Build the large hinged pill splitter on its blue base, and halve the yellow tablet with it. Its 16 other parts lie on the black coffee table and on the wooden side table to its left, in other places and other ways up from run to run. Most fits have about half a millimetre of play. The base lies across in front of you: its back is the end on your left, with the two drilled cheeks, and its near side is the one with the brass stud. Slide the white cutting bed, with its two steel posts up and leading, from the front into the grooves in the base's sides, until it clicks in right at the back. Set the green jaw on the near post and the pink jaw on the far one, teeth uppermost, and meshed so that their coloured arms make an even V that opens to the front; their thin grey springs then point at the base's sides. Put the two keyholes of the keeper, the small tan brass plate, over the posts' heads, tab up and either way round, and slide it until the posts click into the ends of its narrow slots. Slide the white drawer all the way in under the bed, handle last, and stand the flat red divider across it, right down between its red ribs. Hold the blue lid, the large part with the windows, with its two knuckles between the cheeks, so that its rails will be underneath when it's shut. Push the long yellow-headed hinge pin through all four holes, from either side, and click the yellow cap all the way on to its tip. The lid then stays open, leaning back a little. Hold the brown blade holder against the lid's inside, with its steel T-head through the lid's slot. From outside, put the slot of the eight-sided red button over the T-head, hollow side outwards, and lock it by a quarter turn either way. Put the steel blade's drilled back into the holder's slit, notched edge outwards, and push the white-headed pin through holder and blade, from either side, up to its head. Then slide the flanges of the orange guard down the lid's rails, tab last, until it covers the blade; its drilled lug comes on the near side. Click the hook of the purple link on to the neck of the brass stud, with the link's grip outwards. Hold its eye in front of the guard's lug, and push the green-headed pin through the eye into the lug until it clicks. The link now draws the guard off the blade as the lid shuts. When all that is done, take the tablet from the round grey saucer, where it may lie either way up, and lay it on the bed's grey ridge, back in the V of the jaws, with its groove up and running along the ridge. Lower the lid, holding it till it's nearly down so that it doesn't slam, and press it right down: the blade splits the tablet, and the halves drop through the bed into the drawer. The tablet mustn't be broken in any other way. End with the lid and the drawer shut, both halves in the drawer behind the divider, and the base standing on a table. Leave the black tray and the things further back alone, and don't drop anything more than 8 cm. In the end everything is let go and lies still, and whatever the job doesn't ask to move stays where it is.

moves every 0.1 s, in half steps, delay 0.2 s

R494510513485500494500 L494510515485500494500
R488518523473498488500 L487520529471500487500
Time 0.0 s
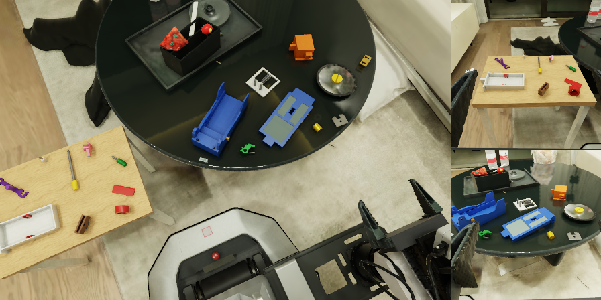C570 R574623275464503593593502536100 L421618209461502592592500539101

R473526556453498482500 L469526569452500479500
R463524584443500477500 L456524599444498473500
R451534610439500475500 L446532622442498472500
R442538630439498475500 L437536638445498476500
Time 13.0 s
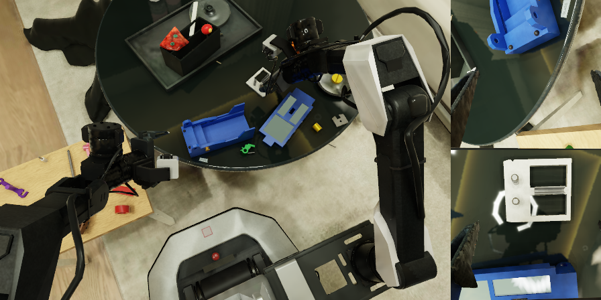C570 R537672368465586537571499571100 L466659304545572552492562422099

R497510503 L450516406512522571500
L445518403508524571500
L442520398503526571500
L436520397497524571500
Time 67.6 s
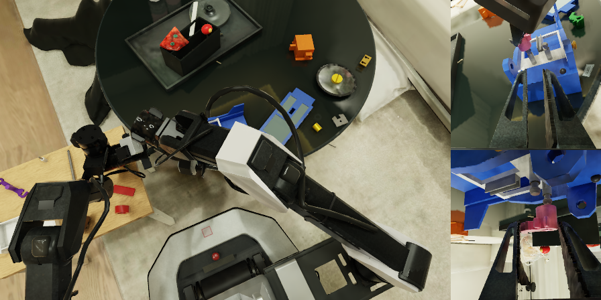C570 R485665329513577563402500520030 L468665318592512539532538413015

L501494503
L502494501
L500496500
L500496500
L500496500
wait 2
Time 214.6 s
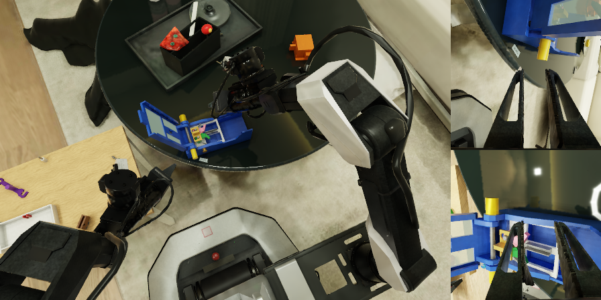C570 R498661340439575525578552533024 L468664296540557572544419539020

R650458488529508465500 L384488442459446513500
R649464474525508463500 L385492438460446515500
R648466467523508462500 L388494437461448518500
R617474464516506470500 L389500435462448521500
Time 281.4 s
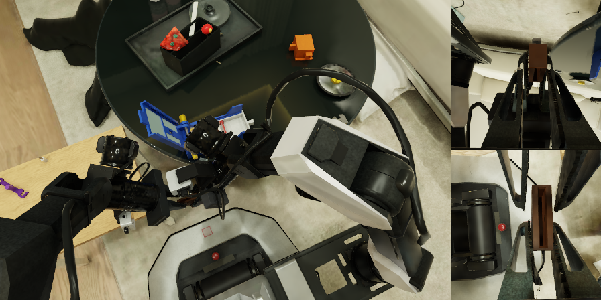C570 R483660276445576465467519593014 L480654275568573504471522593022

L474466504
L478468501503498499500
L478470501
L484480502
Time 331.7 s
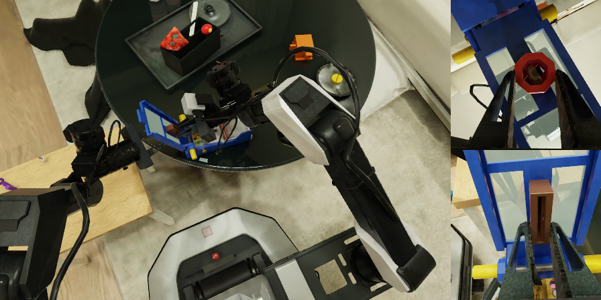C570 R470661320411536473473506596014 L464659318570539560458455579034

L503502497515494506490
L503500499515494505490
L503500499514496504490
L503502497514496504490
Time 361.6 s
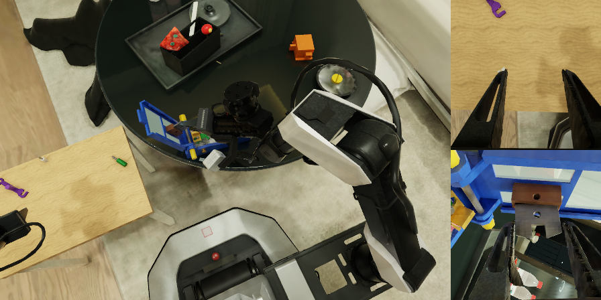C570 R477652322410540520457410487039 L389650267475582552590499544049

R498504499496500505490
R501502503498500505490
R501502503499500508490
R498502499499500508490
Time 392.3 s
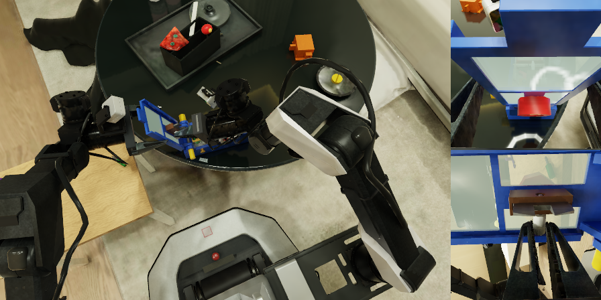C570 R471656315406534491533594509009 L466647319594518527528501404084

R500500511
R500500509
R498500504
R497500497
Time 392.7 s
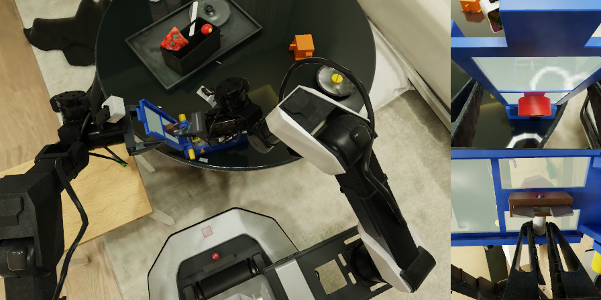C570 R471656315406533490532594509009 L466647319594518527528500404084

R496500494
hold
hold
hold
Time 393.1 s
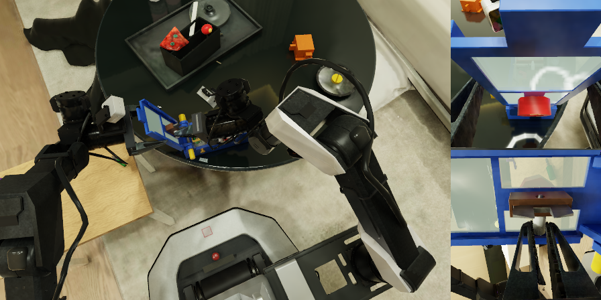C570 R471656315406533491532594509009 L466647319594518527528500404084

hold
R500504500500500500514 L500500500500500500518
R502508501498500499508 L500500500500500500518
R502508501 L500500500500500500512
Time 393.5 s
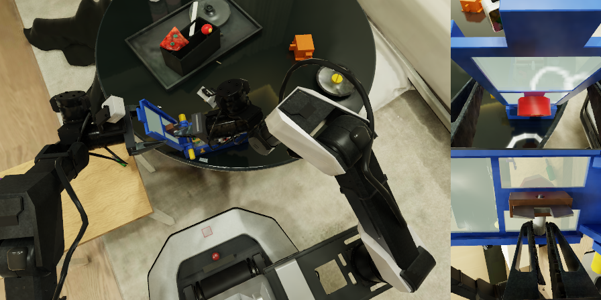C570 R471656315406533492532594509011 L466647319594518527528500404088

R502506501
R512494503
R520488504
R523488503
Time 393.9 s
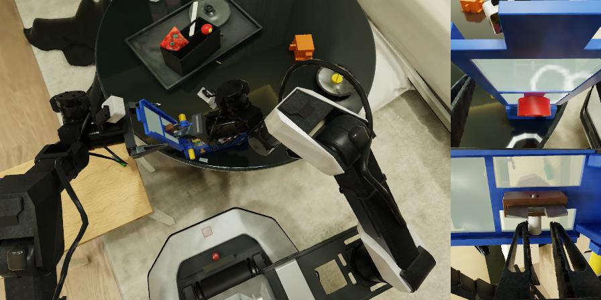C570 R472657315406533491533594509017 L466647319594518527528500404100

R519490506502500501500
R515490505
R514490504
R515490505
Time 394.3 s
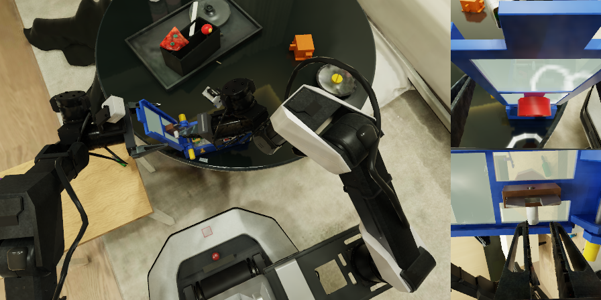C570 R475656315406534491533594508017 L466647319594518527528500404100

R515490505
R515490505
R510492502
R505494502
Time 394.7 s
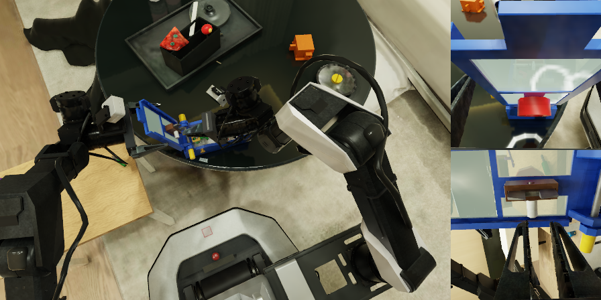C570 R477655316406534491533594508017 L466647319594518527528500404100

R502496501
hold
R501498503
hold
R501496503
hold
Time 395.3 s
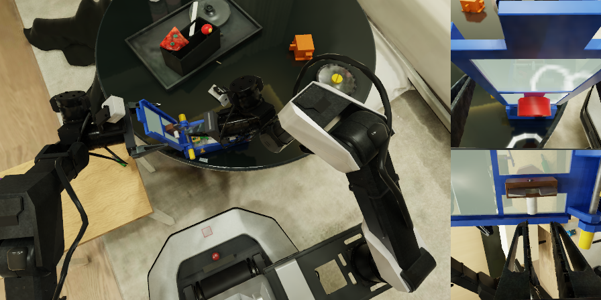C570 R478655316406534491533594508017 L466647319594518527528500404100

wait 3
R521494518508508497520 L486496498
R540488538515516491520 L471492496500498500500
R573484567523526482511 L455488493498496499500
R593484587530530476500 L444490488495496498500
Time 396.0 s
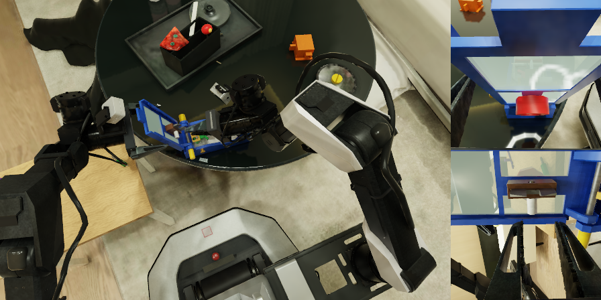C570 R481654318407535495534593511030 L465647318595519527527500404100

R605484599532532473500 L447488492476490494500
R604488601532532473500 L451490496460484491500
R604496596529530469500 L460494496448482488500
R605502595526528466500 L465498495438478486500
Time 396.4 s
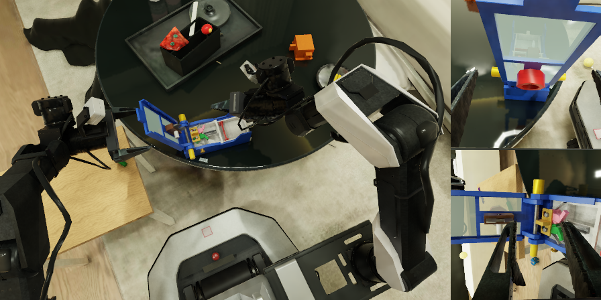C570 R499653335416549522553582522036 L456647316594519529532488406100

R606514591523524464500 L465498495437476485500
R609522590519524462500 L466498494437476485500
R610526588514522463500 L466498494436476482500
R608528587513520462500 L466498494436474481500
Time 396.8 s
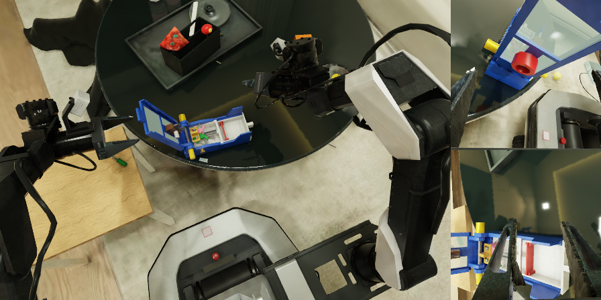C570 R520654353436561546576560525036 L449647315591523534541445427100

R611534584511520461500 L465498491440474482500
R610536582509520460500 L465498489440474482500
R613542576504518460500 L465498489438472481500
R614544574503516460500 L467498490439472480500
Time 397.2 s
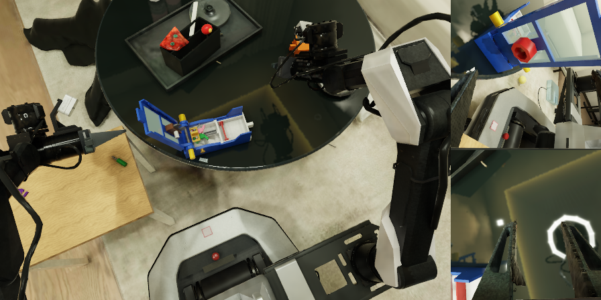C570 R542658370462570560592533519036 L443647314588528538541414469100

R611552571501516463500 L468498488440472478500
R603556570500514465500 L468500488440472478500
R561554549498508479500 L466500487440470478500
R523546532498504495500 L466498487442470479500
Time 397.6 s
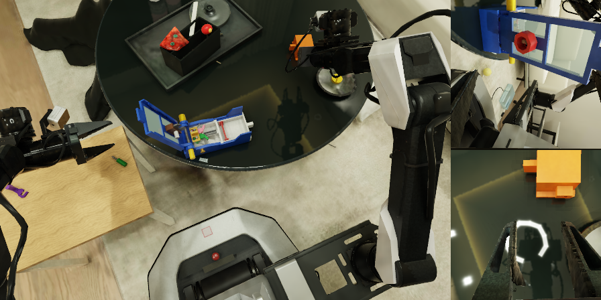C570 R564665385489575565599506510036 L437647312585533541527406519100

R505528513 L474496489455476482500
R498514504 L480496491466482487500
R498506499 L490498493483490495500
L495498498
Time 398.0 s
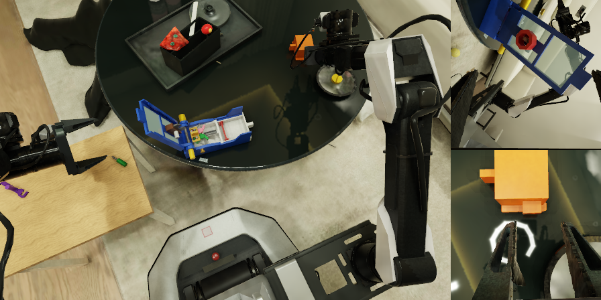C570 R570672391495576565600500507036 L431648309582537544507418557100

L498496499
hold
hold
hold
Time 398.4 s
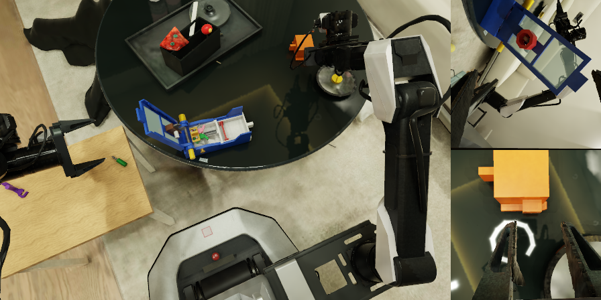C570 R570673390495576565600500507036 L430648309581538544504421561100

hold
hold
hold
hold
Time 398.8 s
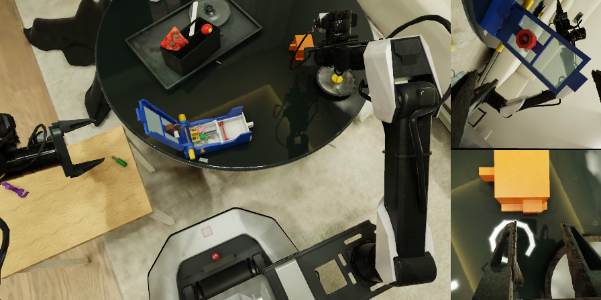C570 R570673391496576565600500507036 L430647309581538544504421561100

R494512508
R491520516
R490528513
R494526504
R498520505
R499516508
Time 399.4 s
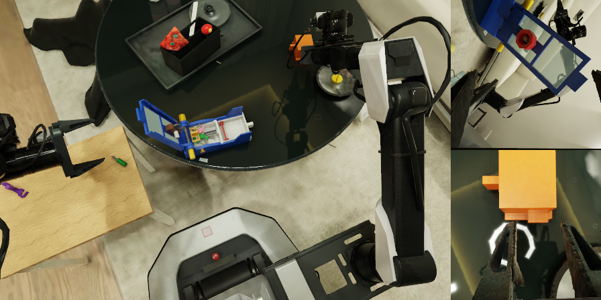C570 R568675393495575565600500507036 L430647309581538544504421561100

R499516508
R498520505
R498520505496502500500
R499518506
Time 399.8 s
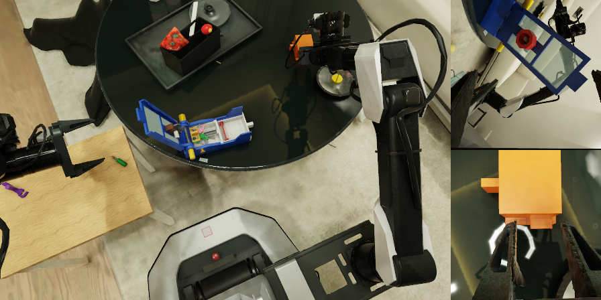C570 R568677395495575566600500507036 L430647309581538544504421561100

R498512504
R500506500
R501504498
hold
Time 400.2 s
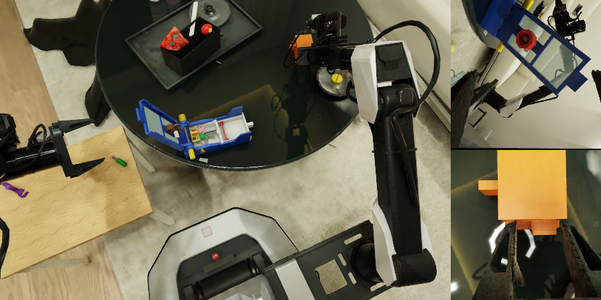C570 R567679396496576564600500507036 L430647309581538544504421561100

hold
R500502500500500500472
R500502500500500500472
R500502500500500500484
R500502500500500500489
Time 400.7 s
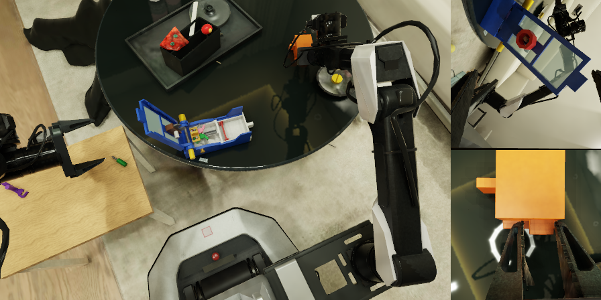C570 R567679396496576564600500507022 L430647309581538544504421561100

R500502500500500500489
R501502498500500500489
hold
hold
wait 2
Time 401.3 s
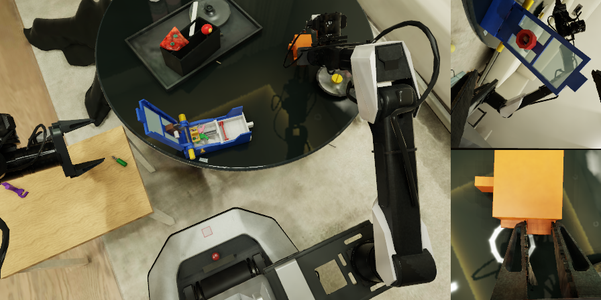C570 R567679396496576565600500507020 L430647309581538544504421561100

R499482502
R499462506503500499490
R489456480504506500490
R479456454504512502490
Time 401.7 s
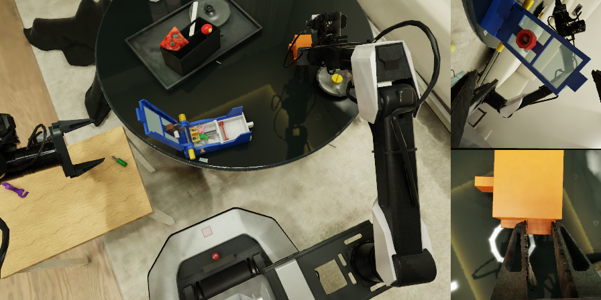C570 R567679396496577564600500506020 L430647309581538544504421561100

R459462416502516501490
R451470393504520500490
R443478376502522501490
R442480369502522501490
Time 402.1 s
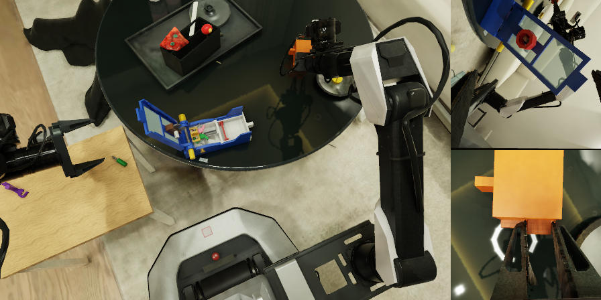C570 R564675384504577564600500494020 L430647309581538544504421561100

R443480372503522499490
R443482372502522501490
R446490380502520501490
R450496390500518500490
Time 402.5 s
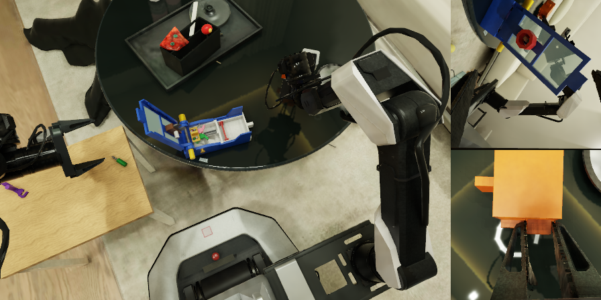C570 R554674358517577562597499474020 L430647309581538544504421561100

R470514434499508497490
R486528478
R500520500
R503512499
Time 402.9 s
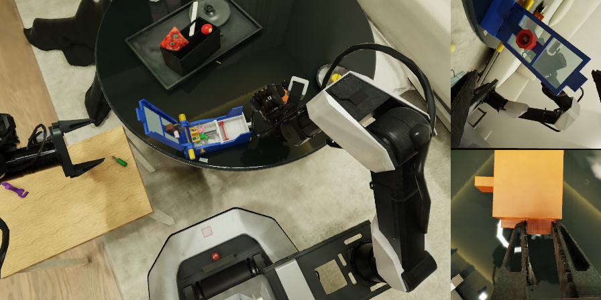C570 R546674341523576560594500465020 L430647309581538544504421561100

hold
R500494504
R500494504
R500494504
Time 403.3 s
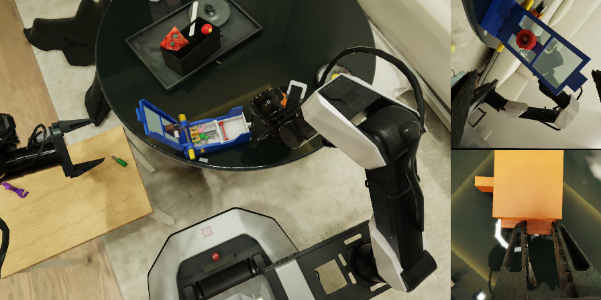C570 R546678340524577559594498465020 L430647309581538544504421561100

R500496504
R498496504
hold
hold
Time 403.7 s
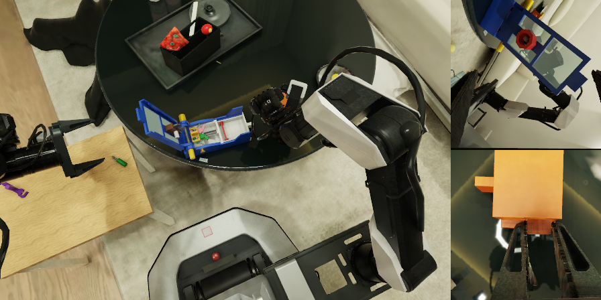C570 R546677341524576560594499465020 L430647309581538544504421561100

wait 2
R500506500
R500512500500496500490
R501512498
R504514495
R504516495
R504518495498496499490
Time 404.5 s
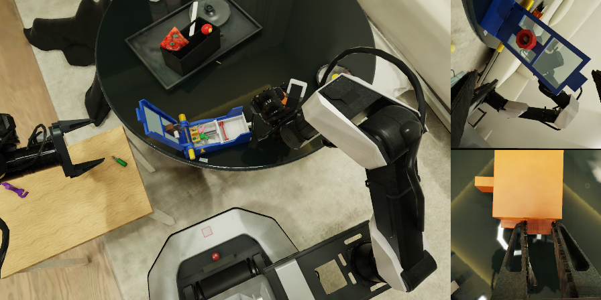C570 R546677342523575562594500466020 L430647309581538544504421561100

R502520495
R502520495
R502520495497496501490
R502516495
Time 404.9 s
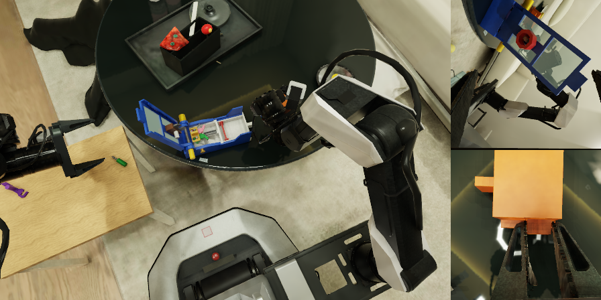C570 R546679342522575562595500468020 L430647309581538544504421561100

R500500500500500500490
hold
hold
R501504498
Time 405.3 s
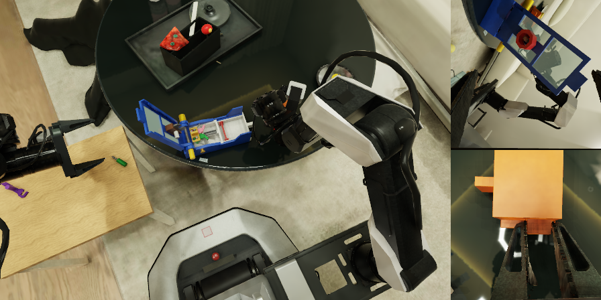C570 R546679342520574564595501469020 L430647309581538544504421561100

R501504498500500500514
R501504498500500500512
R501502498500500500508
hold
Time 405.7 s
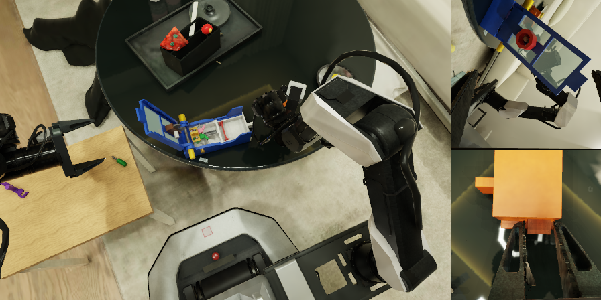C570 R546679342520575563595500469027 L430647309581538544504421561100

hold
hold
R498490490
R496480481498498499500
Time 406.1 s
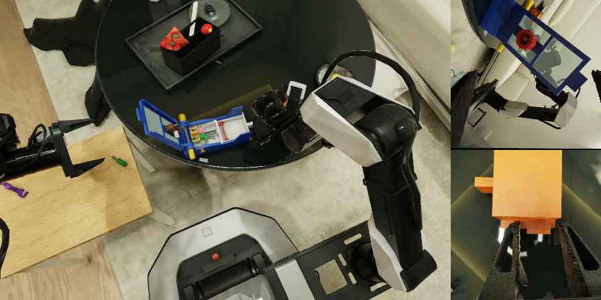C570 R546679342520575563595500469031 L430647309581538544504421561100

R495470478
R490460483
R490460487
R490460487
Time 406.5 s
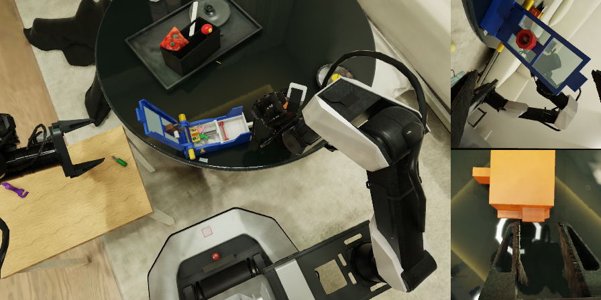C570 R546677339521575562595499469031 L430647309581538544504421561100

R492472492
R494484499
R497492503
R498496504
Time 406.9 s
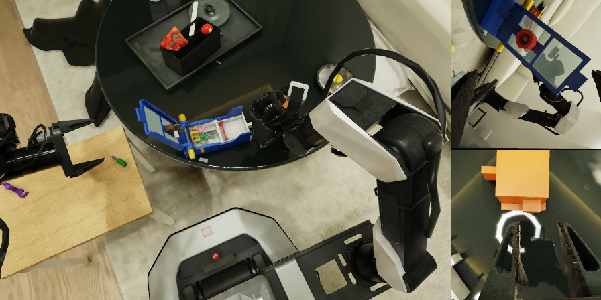C570 R545671336521575562595499469031 L430647309581538544504421561100

R497496503
R498496504
R499498502
hold
